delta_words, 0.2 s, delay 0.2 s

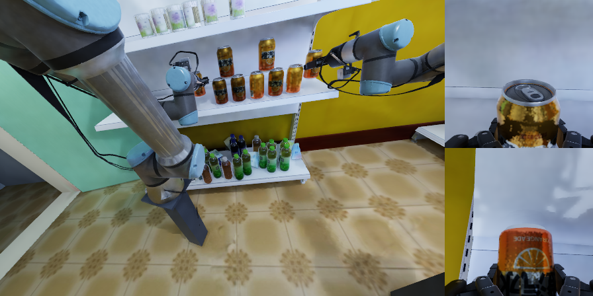R 398 200 802, -30 34 89, -95 0 -32, 67. L -163 188 806, 0 31 95, 100 0 0, 67. Camera 997, -11 61 79, 99 17 0

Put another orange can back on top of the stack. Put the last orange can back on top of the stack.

R up 14 near 15 cw 1 close 40 L left 1 up 14 near 34 ccw 3 close 41
